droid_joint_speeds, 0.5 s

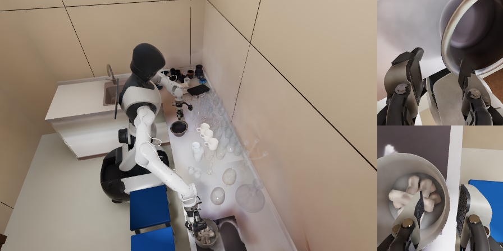R joints -21 6 1 -56 40 37 11, 200 -924 142, 6 -74 -67, -100 -8 -1, 40. L joints 37 -49 -27 -118 5 48 -72, 285 54 92, -7 -38 -92, -23 -90 38, 39. Camera 95 -1186 1348, 15 66 -74, 98 -22 0

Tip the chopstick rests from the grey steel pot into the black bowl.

[-0.06, -0.11, -0.10, 0.16, 0.14, -0.12, -0.07, 0.67, 0.01, 0.41, -0.28, -0.18, -0.41, -0.34, 0.14, 0.47]
